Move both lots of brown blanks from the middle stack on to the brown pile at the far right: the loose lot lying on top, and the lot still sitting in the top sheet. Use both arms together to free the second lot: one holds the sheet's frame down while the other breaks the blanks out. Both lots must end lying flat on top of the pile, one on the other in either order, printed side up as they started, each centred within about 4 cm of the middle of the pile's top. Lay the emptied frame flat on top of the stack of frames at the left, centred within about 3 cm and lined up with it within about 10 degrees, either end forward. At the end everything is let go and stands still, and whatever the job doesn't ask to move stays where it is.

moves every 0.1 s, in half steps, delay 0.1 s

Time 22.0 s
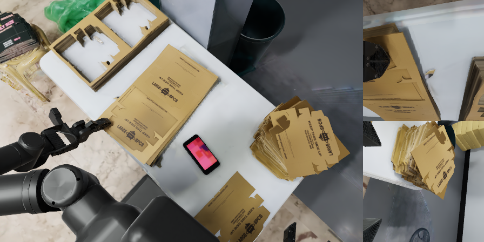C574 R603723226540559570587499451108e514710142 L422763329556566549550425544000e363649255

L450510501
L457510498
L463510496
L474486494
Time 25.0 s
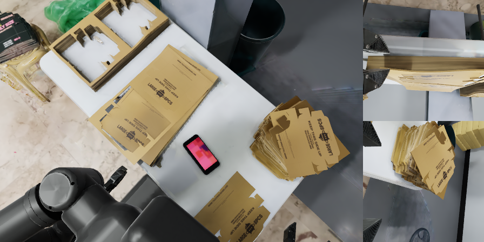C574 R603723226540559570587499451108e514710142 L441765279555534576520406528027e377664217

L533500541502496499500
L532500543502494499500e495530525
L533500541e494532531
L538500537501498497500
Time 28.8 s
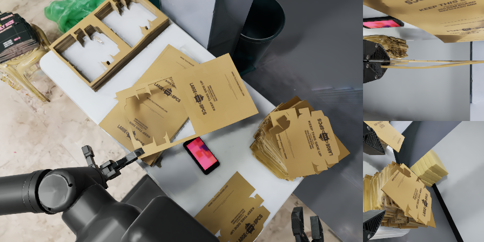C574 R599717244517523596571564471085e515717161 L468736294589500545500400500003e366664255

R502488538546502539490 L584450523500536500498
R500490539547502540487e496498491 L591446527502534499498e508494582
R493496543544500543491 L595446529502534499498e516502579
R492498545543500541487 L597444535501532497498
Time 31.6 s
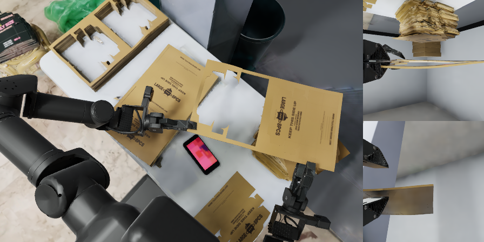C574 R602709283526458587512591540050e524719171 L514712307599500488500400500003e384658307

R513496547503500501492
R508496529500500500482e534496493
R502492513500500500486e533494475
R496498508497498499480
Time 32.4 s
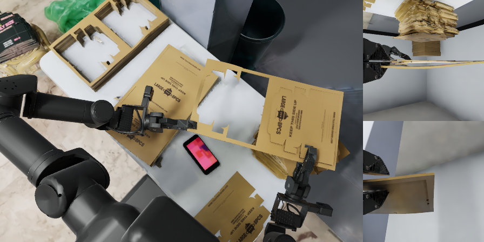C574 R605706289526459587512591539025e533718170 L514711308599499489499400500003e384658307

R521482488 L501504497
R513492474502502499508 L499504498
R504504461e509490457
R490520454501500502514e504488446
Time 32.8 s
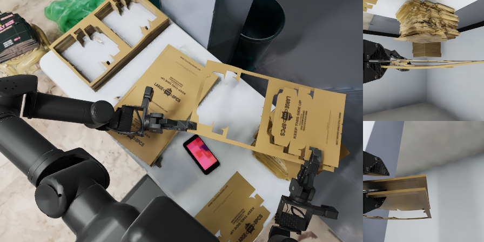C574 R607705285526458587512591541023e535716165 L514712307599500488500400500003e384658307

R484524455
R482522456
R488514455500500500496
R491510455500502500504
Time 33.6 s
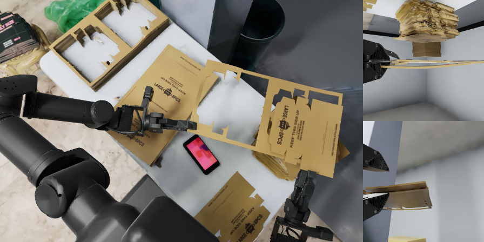C574 R602710271527473592507596526038e532712148 L514712307599500488500400500003e384658307

R492502496459500511484
R496498498477500506489
R501492497
hold
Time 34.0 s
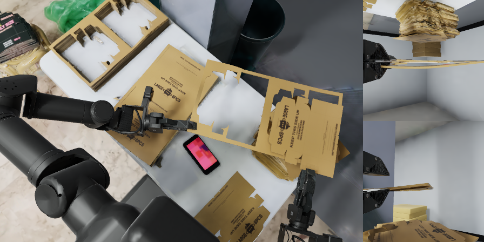C574 R601710271528491596502600508022e531709142 L514712307599500488500400500003e384658307

hold
R503500498
R503500498
hold
hold
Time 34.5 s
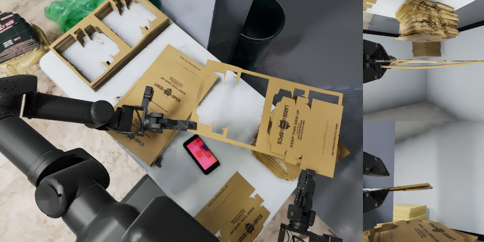C574 R601710271528492596502600508022e531709142 L514712307599500488500400500003e384658307

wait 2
R504500502497500499490
R508500504494500502490
R505496504494500502480
R502494503496500501485
R501462502493500500492
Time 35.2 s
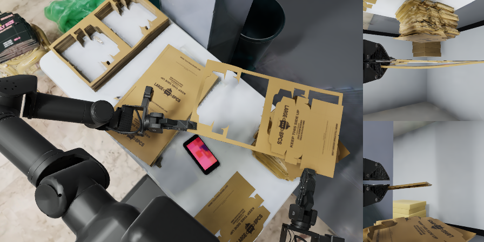C574 R602711271528496596501600504003e532708141 L514712307599500488500400500003e384658307

R500428500491500501500
R500438500
R500472500
hold
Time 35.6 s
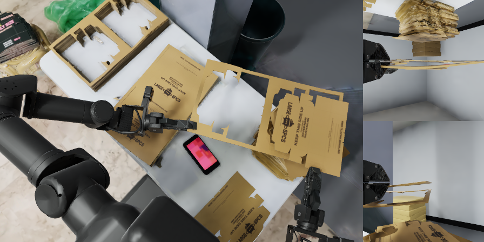C574 R602702271528500596500600500003e533708141 L514712307599500488500400500003e383658306

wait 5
R504498499 L471510496500494500498
R511498498500504500497 L439518493500486500498
R518500498500508500497 L405528493497476499498
R519500496500510500497 L387528491497472499498
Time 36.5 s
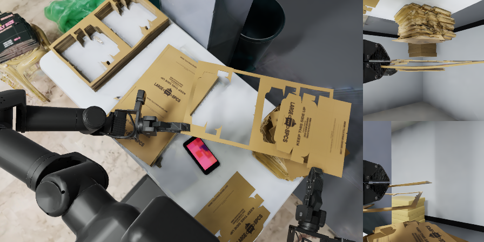C574 R604702271531500595500600500003e533708141 L503715306600499497499400499003e374661291

R519500496500512500497 L376534486498470501498
R519502496501512502497 L376534486498470501498
R516502499501510502497 L377534487498470501498
R516504499500508500497 L376536489497470502498
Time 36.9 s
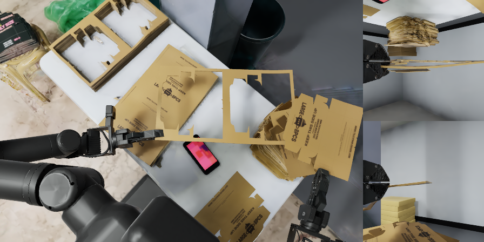C574 R609702269539500592500600500003e531710143 L479720304598498517498400499003e365658267

R516506499500508500497 L376540496497470502498e491474406
R518510498498510501497 L379540501497470502498e498484419
R516518499499508503497 L388538521499470503498
R513522501499508503497 L397538537499470503498
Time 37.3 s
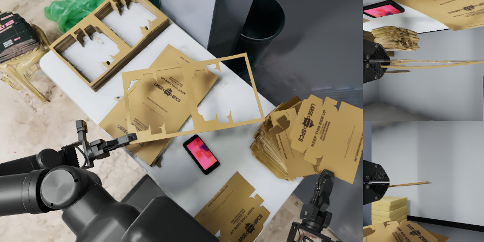C574 R613703268545500589500600500003e530711145 L455727305593499537499400500003e364655252

R512542504497506502497 L407536562498470501498
R506558505497502502497 L414536579500470500498
R503576508495500503497 L421534590502472499498
R500586510493500505497 L423534597502472499498
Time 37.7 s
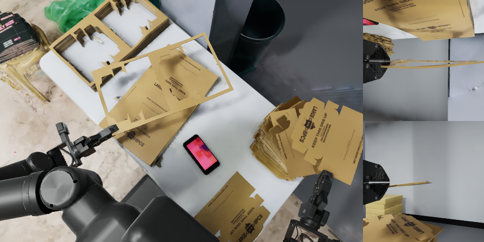C574 R616711269548502588499600498003e529712147 L439734317584500554500400500003e364657249

R498590511492500506497 L424532598500472500498e511546505
R497590509493500505497 L424532598500472500498e512550506
R496576508495498503497e511500505 L423528604503472501498
R496568508493498505497e512500504 L426526604503474501498
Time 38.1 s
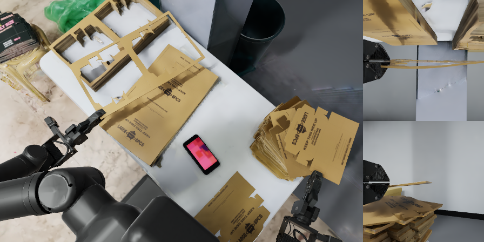C574 R616729270548508588496600493003e529713149 L421742339570501571500400501003e366666252

R498546504 L432522605500480500498
R495534503 L434522609498482501498
R497518502 L439516612499488503498
R495510503 L442512613499492503498
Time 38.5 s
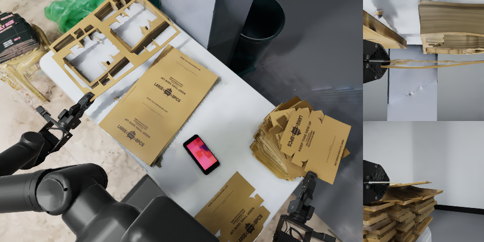C574 R616736270548510587496600491003e531713149 L407746359561502580501400502003e369674261

R495504503 L453516598499494503498e526538567
R495504503 L467522579498494501498e531542556
R495506503 L484526547
R497504502e508496494 L497522527498498501498
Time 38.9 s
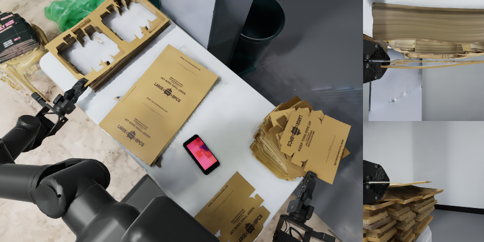C574 R616736270548510587496600491003e531713149 L400750374558504581502400503003e373680272

R497504502e507496493 L501516509
L501504504
hold
hold
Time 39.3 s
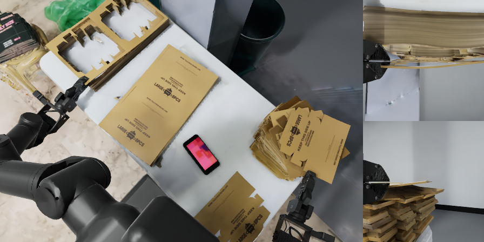C574 R616736271547510588496600491003e532712149 L400752376557505582503400504003e375682275

hold
hold
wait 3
R501500502487500509514 L504502502482500512514
R502500503473500516507 L506502505465500524509
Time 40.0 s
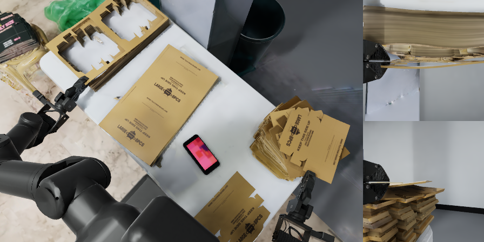C574 R615738271547515587492599487004e533712149 L400753377557511582505401509005e373678274

R505490504469500514513 L506496501460504530517
R505492504469500514509 L504496499460504530513
R506492505470500516517 L505492504460502530520
R507494507470500516513 L505492504460500530514
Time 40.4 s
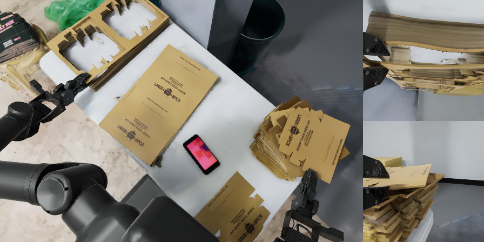C574 R616737271544538582482593467016e536711149 L401754378552542574524409535022e368665272

R489496476482500510509 L484492477478502518510
R471498444494500502500 L464492447496502505500
R464500423 L446500433e489488442
R464498423e441482439 L452496434
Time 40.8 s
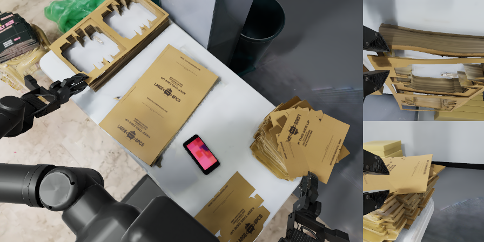C574 R611736264541548577477587457027e535710145 L396753369548557567533418547033e365656268

R467470431e445482448 L465460453
R473444436 L475432467
R488456462 L488446486
R499486484 L495480496
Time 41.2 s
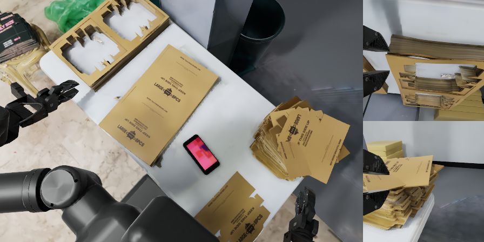C574 R606729253541549577477587457027e528706137 L390744362547557567533418546033e363651260

R502498496 L502496499
R502496499
hold
hold
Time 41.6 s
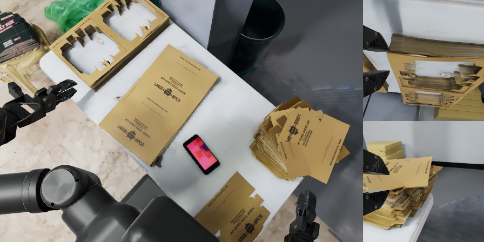C574 R606729253541549577477587457027e527706136 L390744362548557567533418546033e363650259

hold
hold
hold
hold
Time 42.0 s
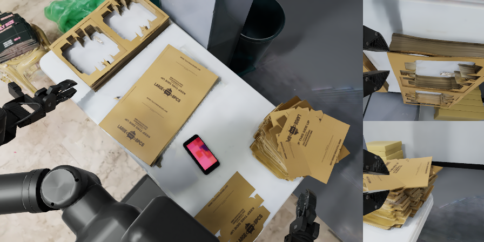C574 R606729253541549577477587457027e527706136 L390744362548557567533418546033e363650259

hold
hold
hold
hold
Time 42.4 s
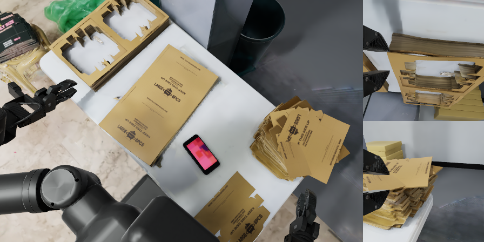C574 R606729252541549577477587457027e527706136 L390744362548557567533418546033e363650258

hold
hold
hold
hold
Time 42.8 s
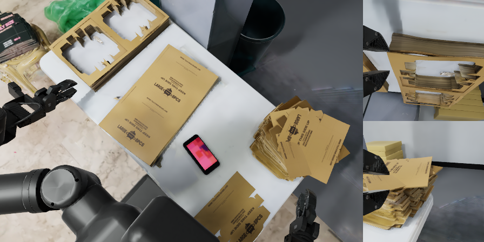C574 R606729252541549577477587457027e527706136 L390744362548557567533418546033e363650258

done
